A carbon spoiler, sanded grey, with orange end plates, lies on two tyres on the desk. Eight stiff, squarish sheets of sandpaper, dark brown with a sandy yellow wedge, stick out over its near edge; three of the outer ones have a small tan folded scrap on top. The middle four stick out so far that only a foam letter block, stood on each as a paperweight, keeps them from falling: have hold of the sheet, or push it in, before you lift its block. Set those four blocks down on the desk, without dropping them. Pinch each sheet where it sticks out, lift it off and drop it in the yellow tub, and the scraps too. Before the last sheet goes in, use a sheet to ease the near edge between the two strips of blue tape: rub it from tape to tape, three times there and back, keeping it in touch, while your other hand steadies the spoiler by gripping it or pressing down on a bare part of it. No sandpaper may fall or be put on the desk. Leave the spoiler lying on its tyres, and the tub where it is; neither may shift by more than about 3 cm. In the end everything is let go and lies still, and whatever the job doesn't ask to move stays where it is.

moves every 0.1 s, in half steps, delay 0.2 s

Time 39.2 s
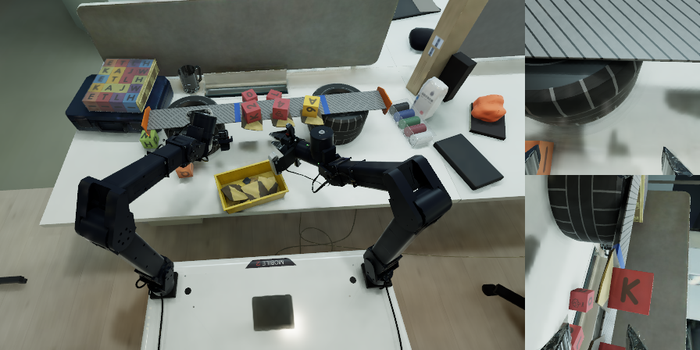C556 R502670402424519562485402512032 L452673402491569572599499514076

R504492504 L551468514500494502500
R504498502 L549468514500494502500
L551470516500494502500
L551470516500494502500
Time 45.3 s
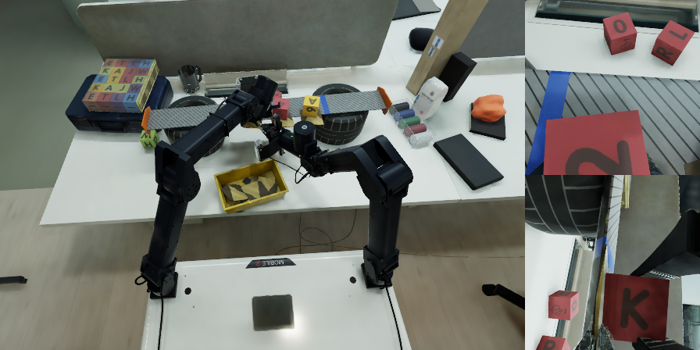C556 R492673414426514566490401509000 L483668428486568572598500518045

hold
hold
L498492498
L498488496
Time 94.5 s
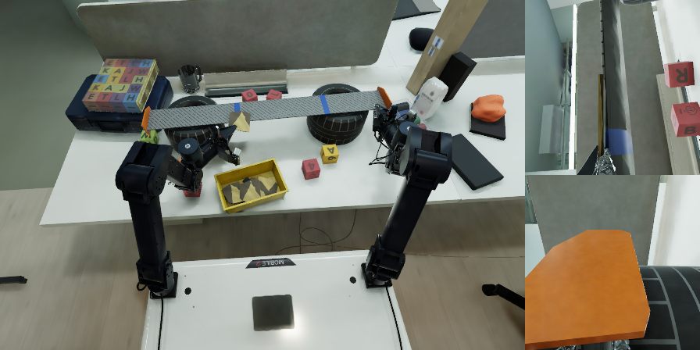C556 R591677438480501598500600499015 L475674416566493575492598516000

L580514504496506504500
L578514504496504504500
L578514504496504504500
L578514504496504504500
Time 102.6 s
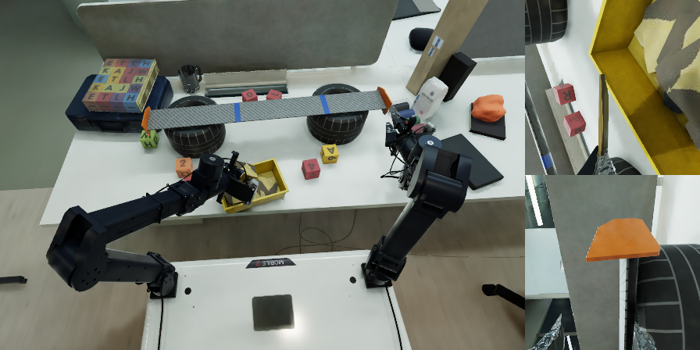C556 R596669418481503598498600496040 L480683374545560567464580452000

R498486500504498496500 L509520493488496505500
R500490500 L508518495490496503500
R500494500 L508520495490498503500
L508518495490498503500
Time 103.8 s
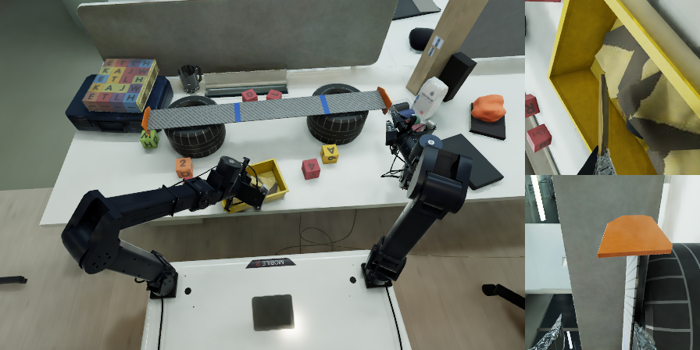C556 R596667418480501598499600499040 L483690372539571560462571441000

L502504498
hold
hold
hold
hold
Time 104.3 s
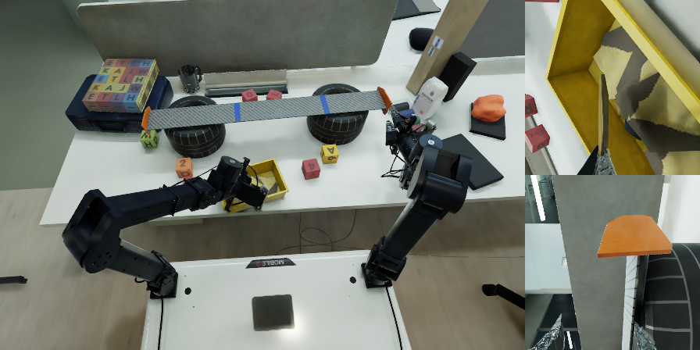C556 R596667418480501598499600498040 L484690372538571559462570440000

L500500498500500500540
L500500500500500500540
L500492498500500500539
L498482498500500500520
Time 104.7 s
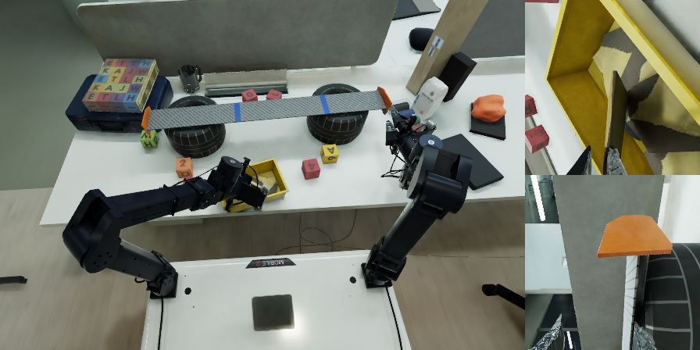C556 R596667418480501598499600498040 L484690371538571559462570440030

L494466494500500500507
L489456489
L479452484
L473452480
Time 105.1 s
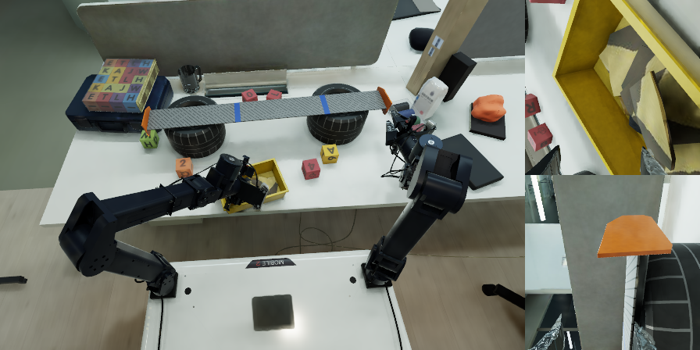C556 R596667418480501598499600498040 L483686371538571559462570440049

L464458475
L458466471
L454470468
L454474466
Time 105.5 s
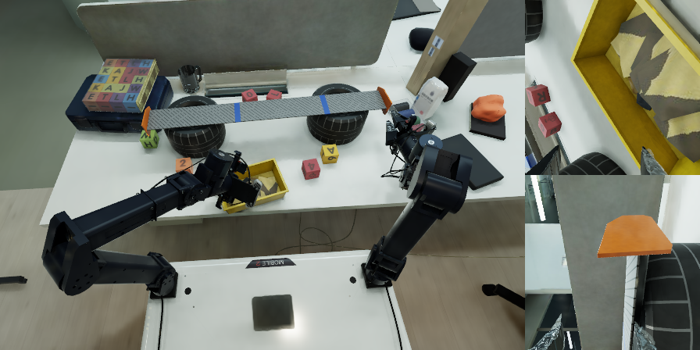C556 R596667418480501598499600498040 L477676367538571560463571440049

L470488478
L472488476
L464480473
L458468471
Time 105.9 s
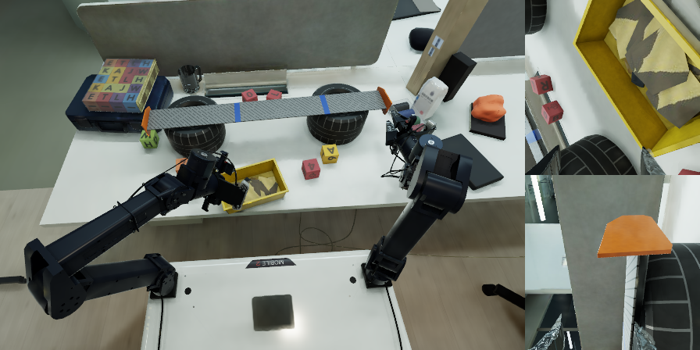C556 R596667418480501598499600498040 L470671362538571560462571440049

L464464473
L479480480
L493496489
L500504496
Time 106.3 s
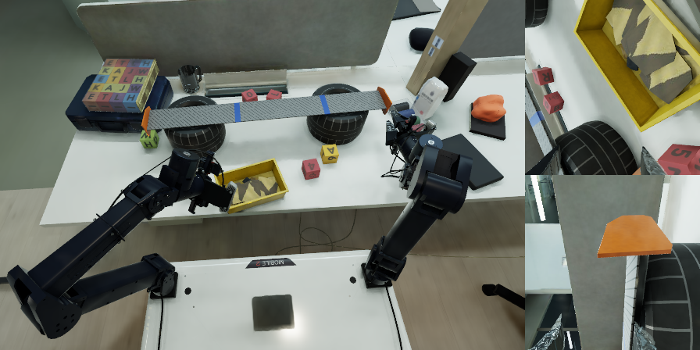C556 R596667418480501598499600498040 L463665358538570560463571440049

hold
hold
hold
hold
hold
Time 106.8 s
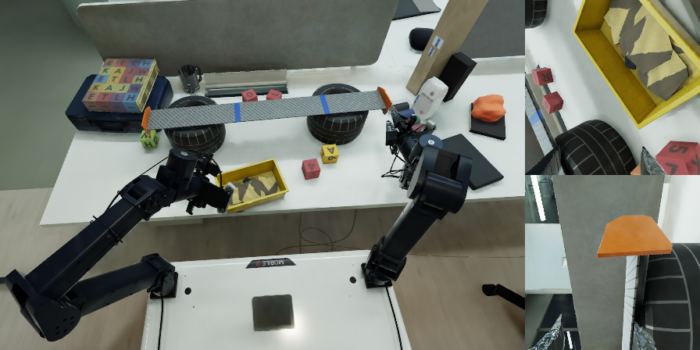C556 R596667418480501598499600498040 L463665357538571559462570440049

hold
hold
hold
hold
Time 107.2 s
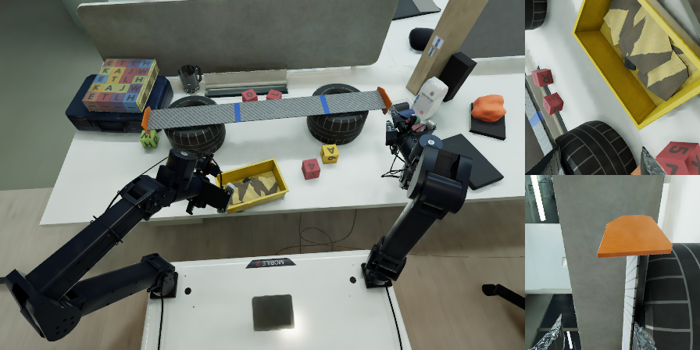C556 R596667418480501598499600498040 L463665357538571559462570440049

hold
hold
hold
hold
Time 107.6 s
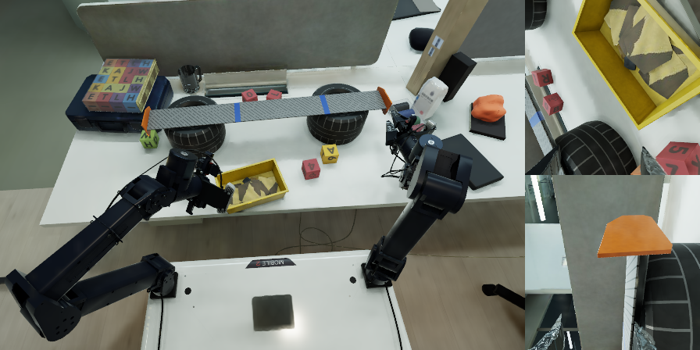C556 R596667418480501598499600498040 L463665357538571559462570440049

done
